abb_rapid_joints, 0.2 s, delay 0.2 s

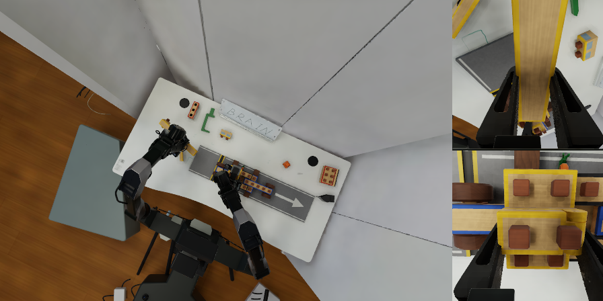R joints 49 126 -86 25 -24 42, 350 -35 88, 46 1 -89, 2 -100 0, 63. L joints -8 113 -85 38 -9 -83, 397 246 153, 26 -21 -94, 91 -26 32, 31. Camera 330 -4 1430, 10 4 -99, 41 -91 0
T_ROB_R: MoveAbsJ [48.5,126.4,-86.5,25.0,-23.8,41.9], vmax, fine, tool0;
T_ROB_R: g_MoveTo 63.3;
T_ROB_L: MoveAbsJ [-7.9,112.8,-84.5,38.3,-9.1,-82.6], vmax, fine, tool0;
T_ROB_L: g_MoveTo 31.4;

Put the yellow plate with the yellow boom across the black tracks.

T_ROB_R: MoveAbsJ [48.8,126.5,-87.8,26.1,-23.8,42.4], vmax, fine, tool0;
T_ROB_R: g_MoveTo 27.9;
T_ROB_L: g_MoveTo 0.1;
